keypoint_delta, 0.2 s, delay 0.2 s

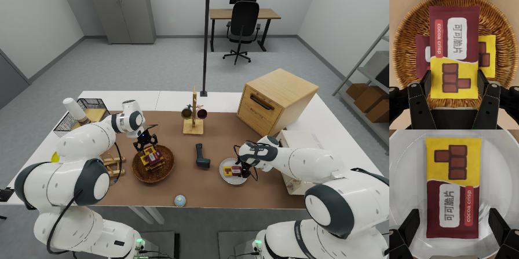R 276 963 470, -33 94 -2, -3 1 100, 87. L -294 844 545, 15 95 -28, -85 -2 -53, 66. Camera 964, -1 76 65, 100 1 0

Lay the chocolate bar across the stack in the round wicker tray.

R501503499501500495499499504 L497502499531502524463500482
